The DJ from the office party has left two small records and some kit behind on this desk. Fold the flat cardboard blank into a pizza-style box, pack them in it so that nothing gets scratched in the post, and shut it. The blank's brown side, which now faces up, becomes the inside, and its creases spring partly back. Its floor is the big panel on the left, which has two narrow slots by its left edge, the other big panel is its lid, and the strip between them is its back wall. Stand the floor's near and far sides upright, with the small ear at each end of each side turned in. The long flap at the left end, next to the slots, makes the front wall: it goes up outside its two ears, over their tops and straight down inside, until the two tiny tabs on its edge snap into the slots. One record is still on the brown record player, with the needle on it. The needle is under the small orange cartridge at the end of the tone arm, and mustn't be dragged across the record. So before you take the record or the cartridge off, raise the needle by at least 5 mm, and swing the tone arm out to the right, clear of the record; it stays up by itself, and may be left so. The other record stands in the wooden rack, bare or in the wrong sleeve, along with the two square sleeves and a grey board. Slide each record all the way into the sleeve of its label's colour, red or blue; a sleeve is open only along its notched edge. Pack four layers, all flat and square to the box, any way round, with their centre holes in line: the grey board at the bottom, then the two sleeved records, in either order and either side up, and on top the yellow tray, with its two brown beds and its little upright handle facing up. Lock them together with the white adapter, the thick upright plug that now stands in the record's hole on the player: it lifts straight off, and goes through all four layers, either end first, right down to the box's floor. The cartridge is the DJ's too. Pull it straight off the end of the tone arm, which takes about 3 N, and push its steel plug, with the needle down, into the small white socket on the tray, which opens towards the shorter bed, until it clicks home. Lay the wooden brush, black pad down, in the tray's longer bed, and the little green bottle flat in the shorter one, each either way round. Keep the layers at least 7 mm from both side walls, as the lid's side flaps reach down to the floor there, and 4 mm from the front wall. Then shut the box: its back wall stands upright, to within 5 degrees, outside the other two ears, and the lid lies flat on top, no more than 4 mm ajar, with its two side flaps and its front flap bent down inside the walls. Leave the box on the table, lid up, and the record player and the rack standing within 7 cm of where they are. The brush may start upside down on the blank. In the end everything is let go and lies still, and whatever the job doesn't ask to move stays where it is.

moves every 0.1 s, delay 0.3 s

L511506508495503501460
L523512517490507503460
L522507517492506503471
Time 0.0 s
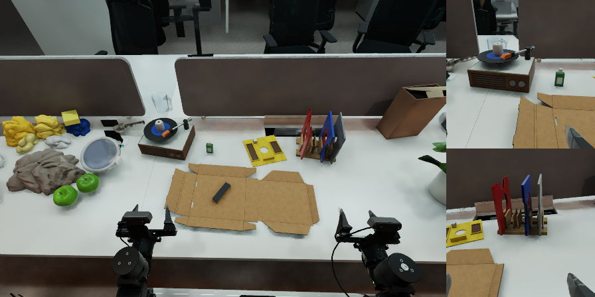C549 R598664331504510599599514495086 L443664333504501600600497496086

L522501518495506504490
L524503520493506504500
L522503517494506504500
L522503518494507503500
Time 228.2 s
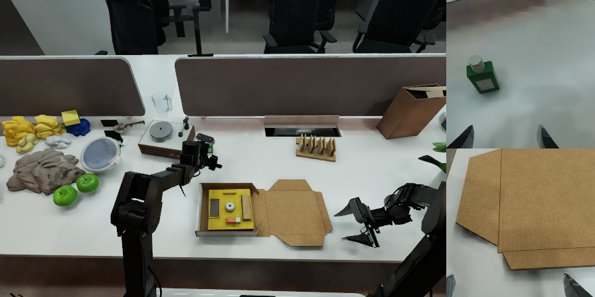C549 R596700331421561503507504600079 L480691403534555576592498461045

R498497497 L496502517504492498500
R498498497 L497501514503493498500
R498498497 L498499512503494499500
R498497497 L498499511503494499500
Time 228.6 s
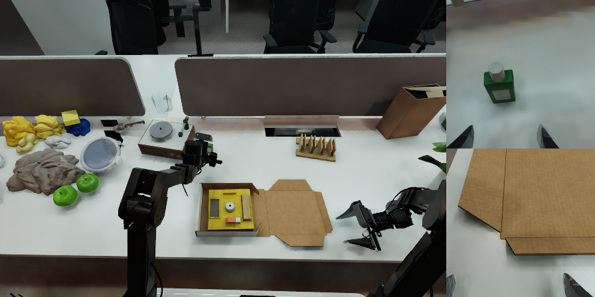C549 R598702331419559503505502600079 L479693409527553581596496471045

R498498498 L498500511503494499500
R499499498 L497500511503494499500
L497499510503495499500
L498497507503496500500
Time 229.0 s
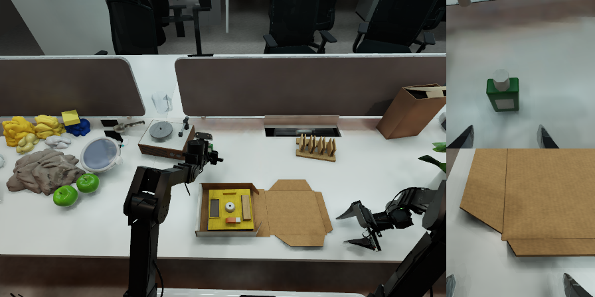C549 R597702330419558503505502600079 L479695412523551583597495476045

L498496505503497500500
L498496504503498500500
L498496504
L498496503
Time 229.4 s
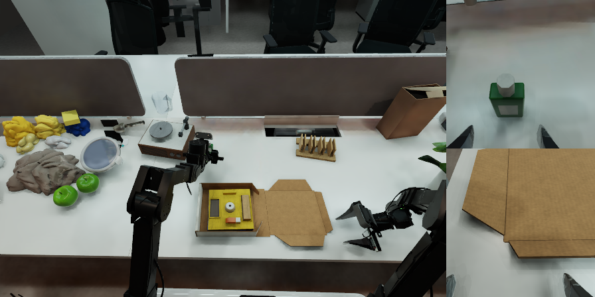C549 R597702330418558502505503600079 L479696414520550584598494480045

L498497502
L498497502
L499499501
hold
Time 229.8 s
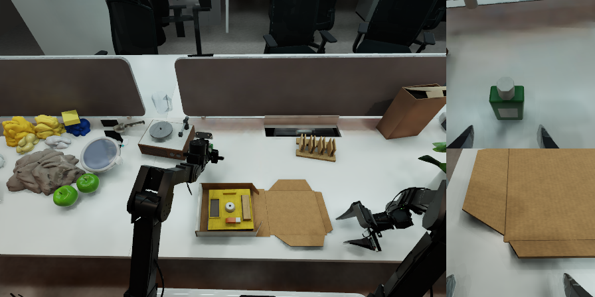C549 R597702330418558502505503600079 L479696414520549585598495480045

hold
hold
L501504506
L503507512
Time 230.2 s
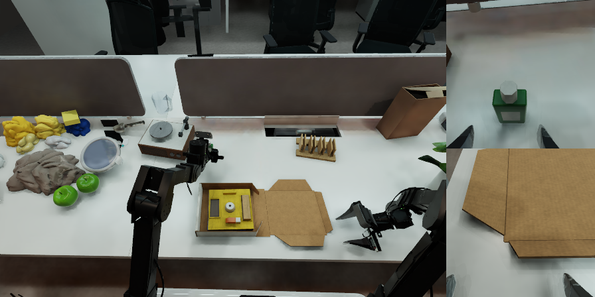C549 R597702330418558502505503600079 L478695415519548586598495481045

L504509516
L504509516
L503508511
L502506507
L502502503
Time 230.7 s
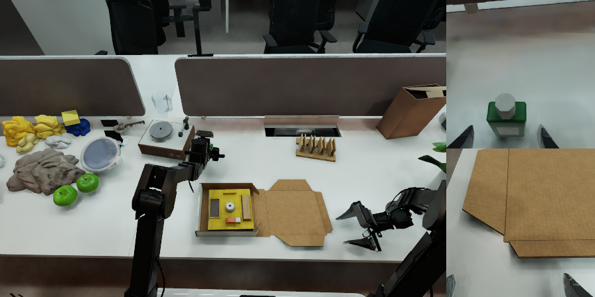C549 R597702330418558502505503600079 L479698420519548586598495481045

hold
L500500500500501500460
L500500500500501500460
L501500500500501500467
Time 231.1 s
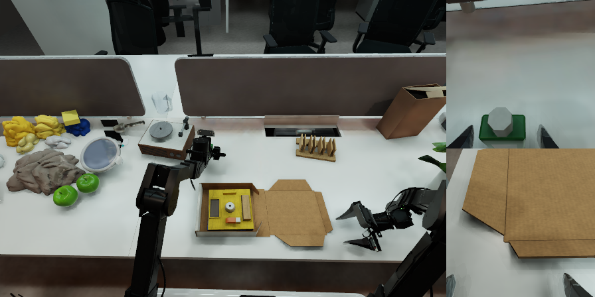C549 R597702330418558502505503600079 L480700422519548586598495481045

L501500500500500500471
L500500500500500500470
L500500500500500500470
L500489500
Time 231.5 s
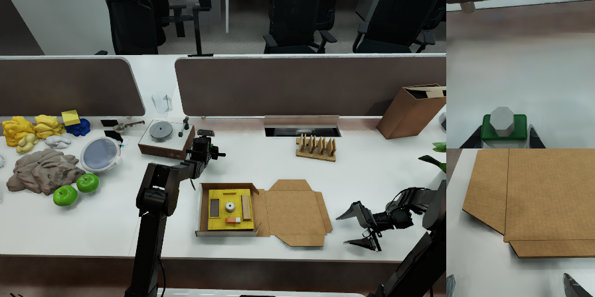C549 R597702330418558502505503600079 L480699422519548586598495481030

L500478499
L500473499500506506490
L501469500502512512490
L503477492502516516490
L501485485502516517490
L502490481502516517490
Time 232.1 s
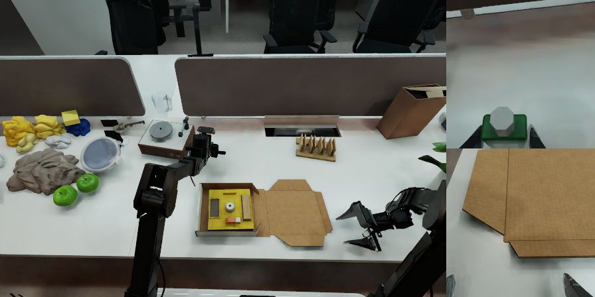C549 R597702330418558502505503600079 L481694422521549584597498477030

L503493480502516517490
L503494479502516517490
L503494479502517517490
L503495479502517517490
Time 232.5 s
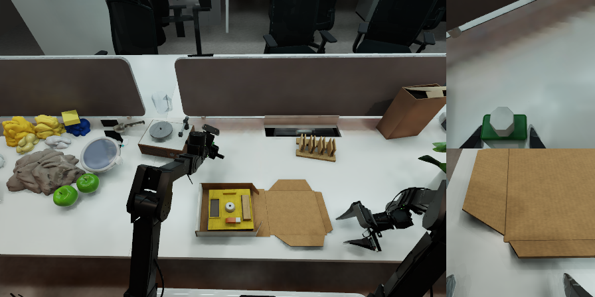C549 R597702330418558502505503600079 L481689417527553580589517459030

L503496479502517517490
L503497479502517517490
L503497479502517517490
L503497480502516515490
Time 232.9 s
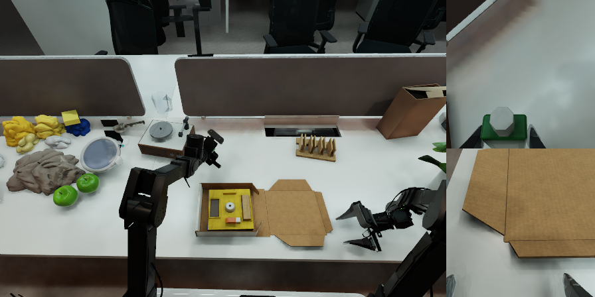C549 R597702330418558502505503600079 L480688410532558575574535442030

L503497483502514513490
L503498486501511511490
L502498491501507507490
L502498492501506505490
